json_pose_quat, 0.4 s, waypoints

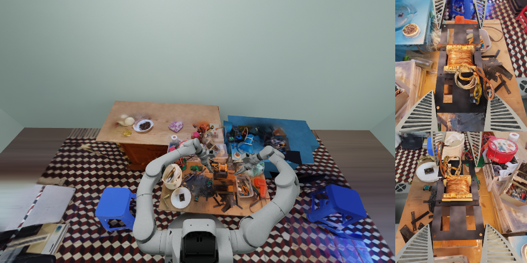R 531 -321 282, 5 57 -82, 99 -10 -1, 99. L 547 -134 286, -6 -48 -88, -99 10 1, 97. Camera -69 18 1460, 65 -2 -76, -1 -100 2
{"right": {"position": [0.531, -0.321, 0.282], "rotation": [0.203, -0.709, -0.639, -0.220], "gripper": 0.099}, "left": {"position": [0.547, -0.134, 0.286], "rotation": [0.187, 0.650, -0.718, 0.163], "gripper": 0.097}}

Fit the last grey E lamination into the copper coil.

{"right": {"position": [0.531, -0.320, 0.282], "rotation": [0.203, -0.708, -0.639, -0.220], "gripper": 0.096}, "left": {"position": [0.546, -0.140, 0.284], "rotation": [0.186, 0.651, -0.717, 0.164], "gripper": 0.095}}
